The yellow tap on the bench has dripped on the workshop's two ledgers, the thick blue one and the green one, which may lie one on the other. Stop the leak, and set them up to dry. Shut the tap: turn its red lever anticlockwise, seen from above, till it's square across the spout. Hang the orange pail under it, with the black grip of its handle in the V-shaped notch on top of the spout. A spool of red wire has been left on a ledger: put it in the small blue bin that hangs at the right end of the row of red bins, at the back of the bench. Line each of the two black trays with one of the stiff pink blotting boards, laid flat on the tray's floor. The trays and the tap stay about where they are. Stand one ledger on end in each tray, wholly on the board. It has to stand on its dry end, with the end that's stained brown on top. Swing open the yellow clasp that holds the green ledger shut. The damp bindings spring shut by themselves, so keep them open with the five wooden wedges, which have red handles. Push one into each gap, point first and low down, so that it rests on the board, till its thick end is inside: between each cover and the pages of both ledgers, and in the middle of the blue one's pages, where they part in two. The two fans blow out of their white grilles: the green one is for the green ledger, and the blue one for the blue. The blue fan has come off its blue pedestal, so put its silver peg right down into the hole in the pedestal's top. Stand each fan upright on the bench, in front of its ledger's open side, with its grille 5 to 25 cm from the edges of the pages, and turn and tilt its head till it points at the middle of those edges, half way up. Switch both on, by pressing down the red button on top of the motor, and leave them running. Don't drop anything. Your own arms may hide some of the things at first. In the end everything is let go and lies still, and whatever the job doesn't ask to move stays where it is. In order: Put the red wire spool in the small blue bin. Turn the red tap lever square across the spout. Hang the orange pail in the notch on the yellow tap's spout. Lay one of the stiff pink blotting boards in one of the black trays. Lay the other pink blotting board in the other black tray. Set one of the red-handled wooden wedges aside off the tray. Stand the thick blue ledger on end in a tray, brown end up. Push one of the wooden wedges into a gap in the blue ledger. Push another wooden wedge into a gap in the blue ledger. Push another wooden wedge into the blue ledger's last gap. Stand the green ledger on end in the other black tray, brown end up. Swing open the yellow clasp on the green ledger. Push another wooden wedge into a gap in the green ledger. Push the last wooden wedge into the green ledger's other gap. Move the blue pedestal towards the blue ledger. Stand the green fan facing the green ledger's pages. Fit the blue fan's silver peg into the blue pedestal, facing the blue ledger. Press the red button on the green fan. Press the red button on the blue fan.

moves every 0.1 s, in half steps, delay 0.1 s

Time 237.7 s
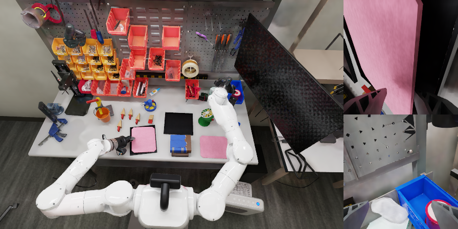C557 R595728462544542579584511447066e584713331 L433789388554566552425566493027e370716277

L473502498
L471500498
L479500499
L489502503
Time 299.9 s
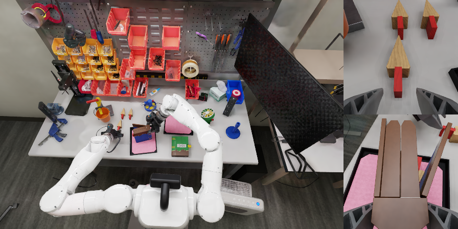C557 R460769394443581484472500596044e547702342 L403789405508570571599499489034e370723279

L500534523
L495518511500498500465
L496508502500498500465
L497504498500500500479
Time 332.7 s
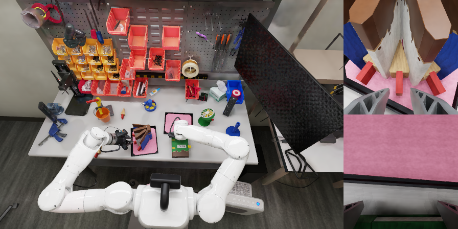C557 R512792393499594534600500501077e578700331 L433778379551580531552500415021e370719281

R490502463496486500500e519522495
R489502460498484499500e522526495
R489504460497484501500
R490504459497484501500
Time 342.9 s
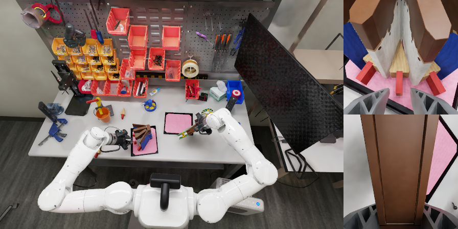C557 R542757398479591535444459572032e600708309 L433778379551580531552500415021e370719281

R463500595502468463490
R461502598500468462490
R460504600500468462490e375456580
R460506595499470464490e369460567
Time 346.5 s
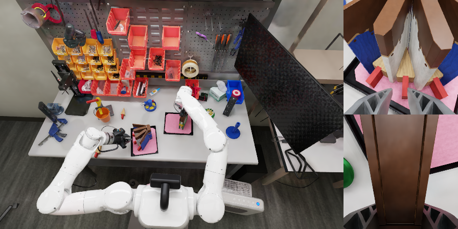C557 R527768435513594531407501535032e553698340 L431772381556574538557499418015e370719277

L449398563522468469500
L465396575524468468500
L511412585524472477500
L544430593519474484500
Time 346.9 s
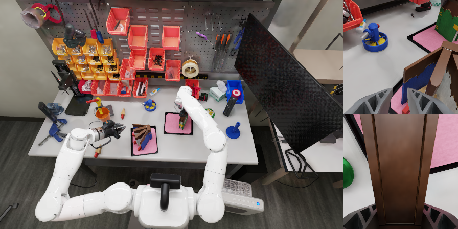C557 R527768435513594531407501535032e553698340 L423752396559554561573497432015e371719273

L597456574514486490500
L615476562511488493500
L632496537506492494500
L639508518502494497500
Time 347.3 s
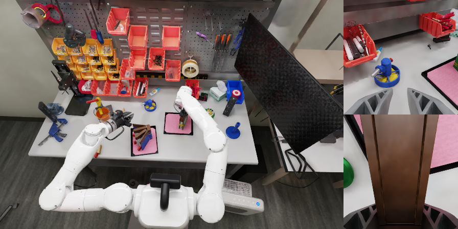C557 R527768435513594531407501535032e553698340 L440744411553542574582497443015e370720285

L641518505499494497500
L642526498498494499500
L638538489494492501500
L638542482492492502500
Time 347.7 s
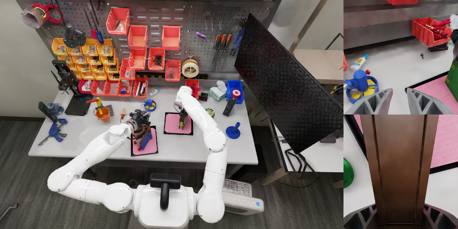C557 R527768435513594531407501535032e553698340 L466747415547541578586496450015e374721303

L633552474488490504500e569538632
L628558468484488507500e591548634
L626564456481488507500
L617566455480486509500
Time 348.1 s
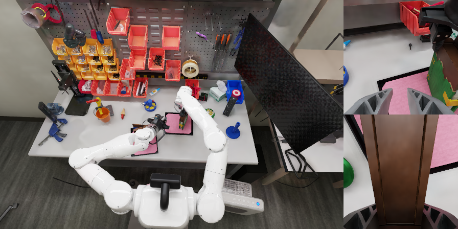C557 R527768435513594531407501535032e553698340 L491757410537550578591496459015e389726329

L607568456479486511500
L598566459481486512500
L573550470485490509500
L551538478489492507500
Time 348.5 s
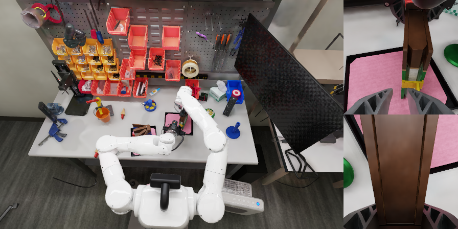C557 R527768435513594531407501535032e553698340 L512769401526562574595498469015e414729347

L521518492495494504500e535476515
L509508496e510474506
L496496507
L496500502
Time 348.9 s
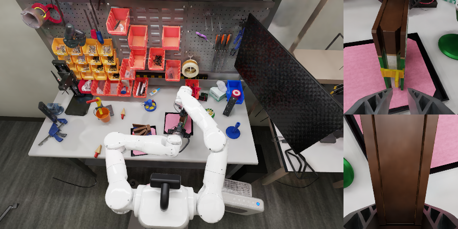C557 R527768435513594531407501535032e553698340 L517773399522566572596499472015e423728350

hold
hold
hold
hold
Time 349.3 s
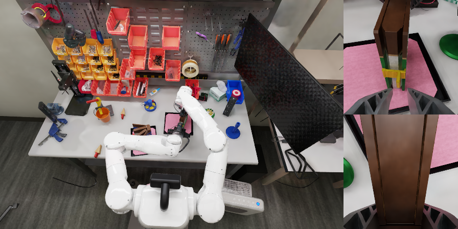C557 R527768435513594531407501535032e553698340 L516773399522566572596499472015e422727350

L499508509498506499500
L499514516497514501500
L494518522499512502500e474482493
L496522521499508502500e483480497
L499518521
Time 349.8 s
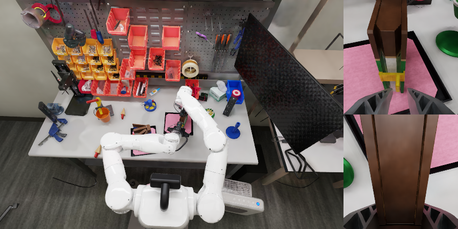C557 R527768435513594531407501535032e553698340 L517776402528567569593499464015e418726349

L503516518
L503510511500500500485
L502506501498500499485
L500502500500500500495
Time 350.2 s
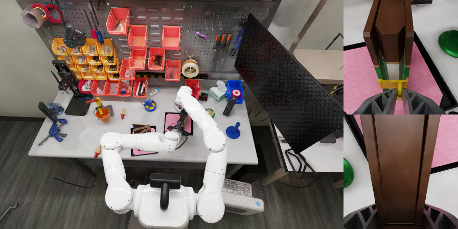C557 R527768435513594531407501535032e553698340 L517778405528566569593499463005e418725349

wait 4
L498502499497510501496
L497502498497520501496
L492500497497530501496
L490502496499536502496
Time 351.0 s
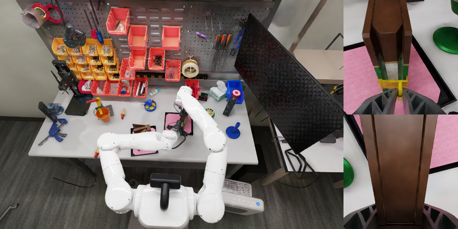C557 R527768435513594531407501536032e553698340 L517778405535567565589499454005e413725347

L489502495498538503496
L488502497498540503496
L488502497496540502496
L487502499496538502496
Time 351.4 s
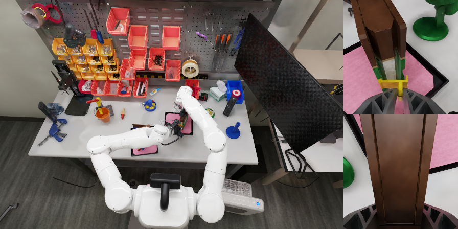C557 R527768435513594531407501536032e553698340 L515778404551569552571499430005e403723342

L488502500498538503496
L488502500498538503496
L487502502498538503496
L487502502498538503496
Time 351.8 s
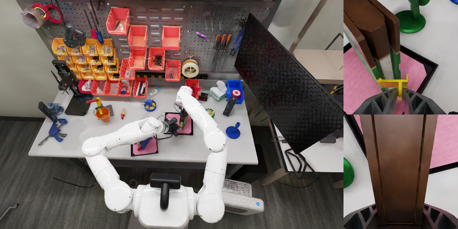C557 R527768435513594531407501536032e553698340 L514778403563570534548500413005e399720339

L488502504498540503496
L490502505497540505496
L490502505499538506496
L491502506500538504496
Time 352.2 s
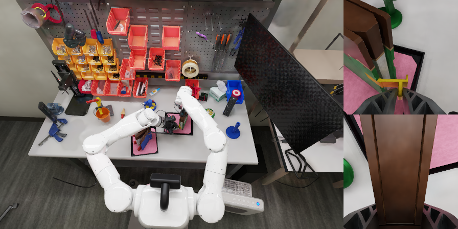C557 R527768435512594531406501535032e553698340 L512778403568572514521499402005e402716341

L491502506500540504496
L491502506501540506496
L492502509501538506496
L492502509500538504496
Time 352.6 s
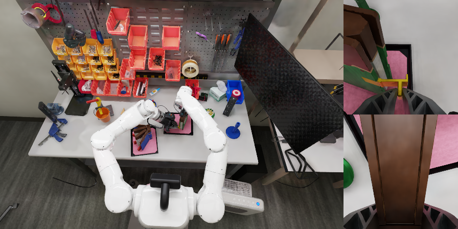C557 R527768435512594531406501535032e553698340 L510778404568574494491500400005e412713346

L492502509500538504496
L494500510502538504496
L497500508501530503496
L499500506501522503496
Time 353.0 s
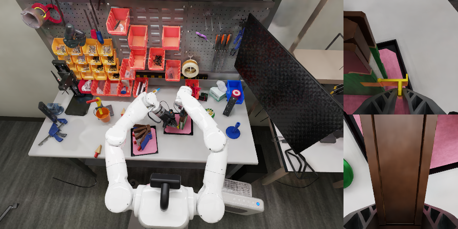C557 R526768434512594531406500535032e553698340 L508778405562575478467501406005e426714351

L501500506500510500514
L502500504500502500508
hold
hold
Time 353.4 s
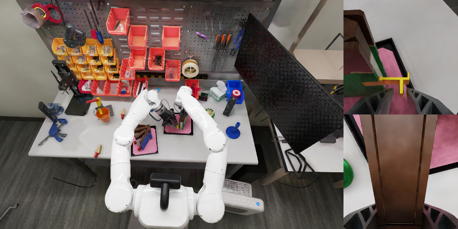C557 R526768435512594531406501535032e553698340 L508778406559576473458500409014e435716353

hold
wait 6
L493480503
L485458505
L463446496499488494522
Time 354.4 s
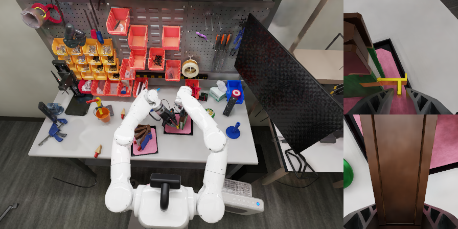C557 R526768435512594531406501535032e553698340 L507776406559576472457500410012e433715352

L439448484497480493522
L407444464494472491513
L404436450492468486500
L391436444492464486500
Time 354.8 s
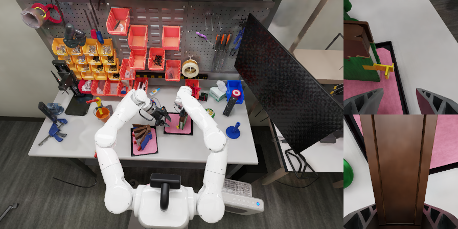C557 R526768435512594531406501535032e553698340 L494765402568571480474498404034e412709345

L392442443493464489500
L390448442493464489500
L388456445494460487500
L384468445495458490500
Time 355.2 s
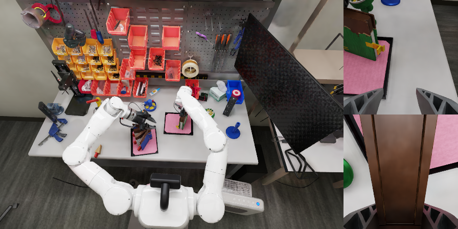C557 R526768435512594531406501535032e553698340 L471754392577564497501494400034e384709321

L383474442496458491500
L384484445497458493500
L384490445497456493500
L384500445499456497500
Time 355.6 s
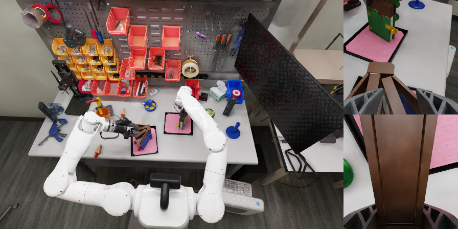C557 R526768435512594531406501535032e553698340 L446750382577560519532489406034e372719292

L383508446500456500500
L384518447499458502500e519536371
L383528449498458503500e528516374
L383544446496458507500
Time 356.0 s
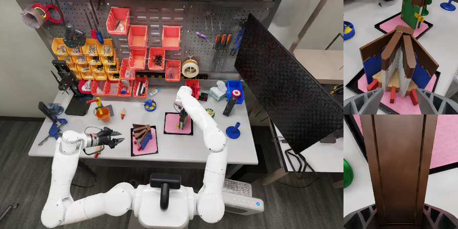C557 R526768435512594531406501535032e553698340 L422752371568560542559488420034e373731266

L384550447497458508500
L389558451497460508500
L391564452496462510500e550490411
L396572452496464510500e550484423
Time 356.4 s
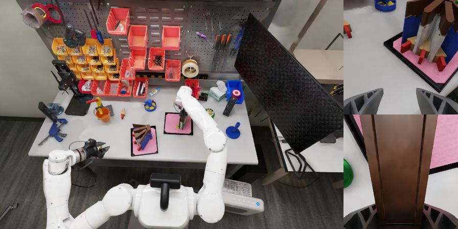C557 R526768435512594531406501535032e553698340 L398763362550564558580491441034e382734246

L398578449495464511500
L406578454495466511500
L413574458496470510500
L437556468497478508500
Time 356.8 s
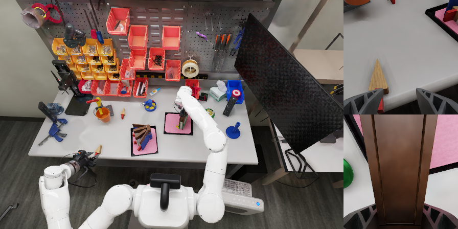C557 R526768435512594531406501535032e553698340 L377778353529569566593497463034e390733234

L452542475500482504500
L479520489499492502500
L493508496e502492497
hold
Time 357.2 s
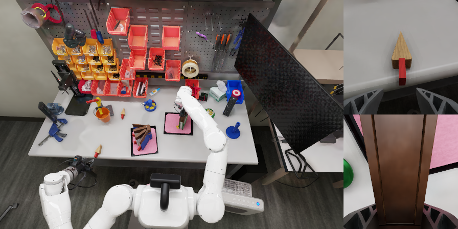C557 R526768435512594531406501535032e553698340 L369784349520571568596500472034e394735230

hold
hold
hold
L504514512502498501500
L509528527502496501500
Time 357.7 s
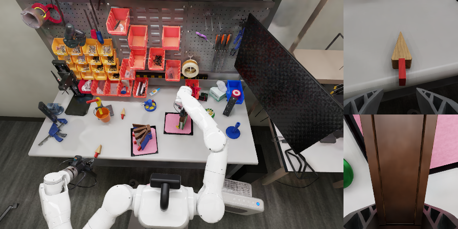C557 R526768435512594531406501535032e553698340 L369785349519571568596500473034e394734231

L522540537500496500500
L523542542500496500500
L521534534
L515526526
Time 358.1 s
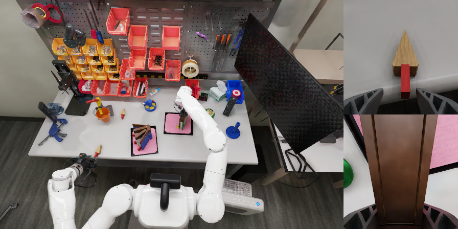C557 R526768435512594531406501535032e553698340 L371792356516571569597501476034e392738233

L508514514499500497466
L504506505499500497466
L500500500500500500479
L500502500500500500490
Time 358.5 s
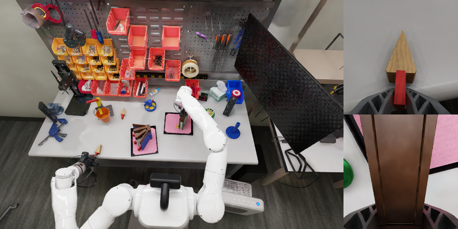C557 R526768435512594531406501535032e553698340 L372794359517571569597500476010e391739235

L500502500500500500491
L501502498500500500491
L501500498
L502500501
L500500500
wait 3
L503476499
L503450499
L515414495495506490491
L529394487487512480491
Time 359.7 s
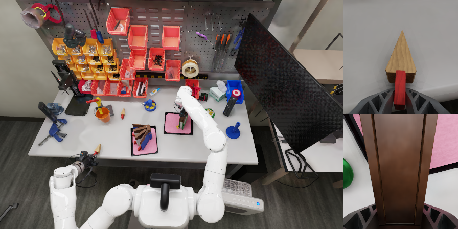C557 R526768435512594531406501535032e553698340 L372790358517571569597500476010e391739235

L534378486482516472491e454408537
L539374482479518466491e453390546
L542382477475518468491
L548386480476518471491
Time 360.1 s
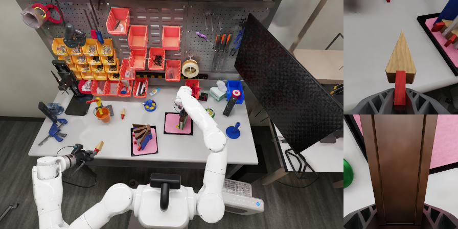C557 R526768435512594531406501535032e553698340 L383765354543573553590472466010e382722242

L578418487482526487491e486420541
L604450491490532501491e497430528
L628472487494538510491
L634474489496538514491
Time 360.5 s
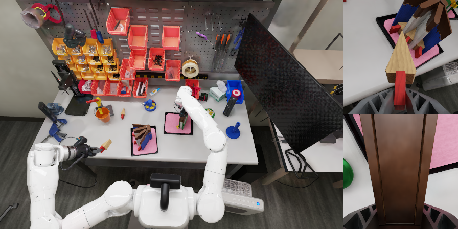C557 R526768435512594531406501535032e553698340 L400750351557574536580461454010e379707250

L637476495501538514491e495456535
L637478500502536515491e502434539
L635490501504534517491
L636494504507534516491
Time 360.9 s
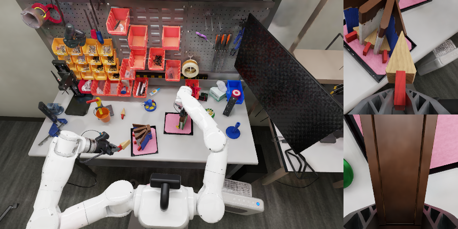C557 R526768435512594531406501535032e553698340 L424745350557579524571467438010e378700256

L636506509506530513491e505440569
L634516512506528513491e507444584
L631530513507526511491
L633534514510524511491
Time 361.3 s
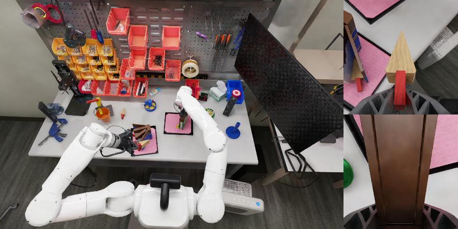C557 R526768435512594531406501535032e553698340 L454746354553583517559479422010e380687271

L633542514512524507491e555410586
L630548514512522507491e583392582
L617560523510518504491
L615560531511518497491
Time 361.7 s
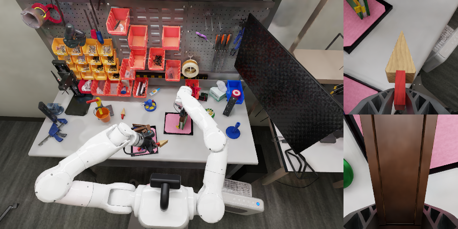C557 R526768435512594531406501535032e553698340 L480753359552583519548490413010e389674289

L606564542511516490491
L602562551512514484491
L575556546508500486491
L553548533505486491491
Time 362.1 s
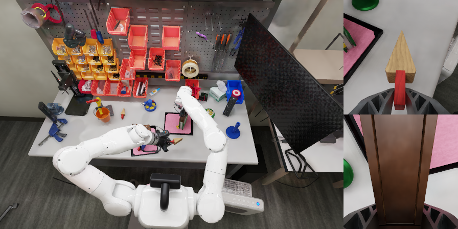C557 R526768435512594531406501535032e553698340 L501764369560577522539495408010e401669309

L533538523503470495491
L521538508501460498491
L517538503502454501491
L517538503502454501491
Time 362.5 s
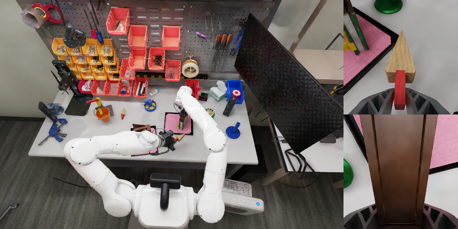C557 R526768435512594531406501535032e553698340 L506772376555574539561497421010e410669319

L518540502502454501491e570508555
L517540503502452501491e580518561
L521540501501452498491
L522538506501452498491
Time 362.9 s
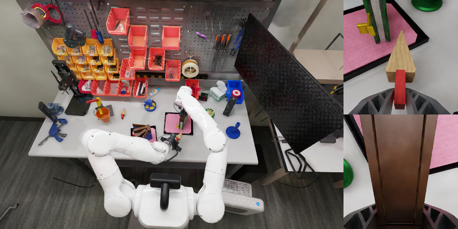C557 R526768435512594531406501535032e553698340 L508779378536573558586499449010e425671329

L521536508501452498491
L523534509503452499491e585566560
L523532512503460499491e564574556
L528532512498468496491
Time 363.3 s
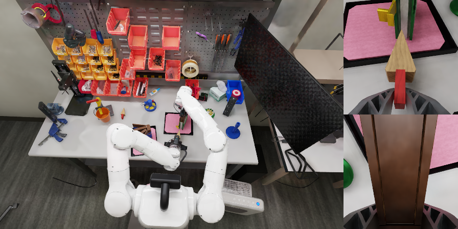C557 R526768435512594531406501535032e553698340 L510786381513571569598500481010e443678339

L523524528499482497491
L522516540501494498491
L511510528e489536521
L504504509e484530518
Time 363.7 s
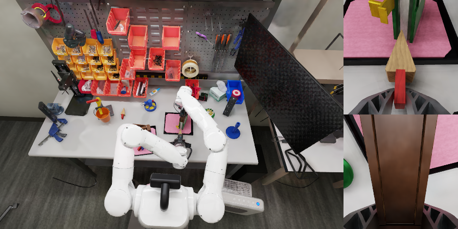C557 R526768435512594531406501535032e553698340 L514790387506571571600500492010e450686344

L502504497
hold
hold
hold
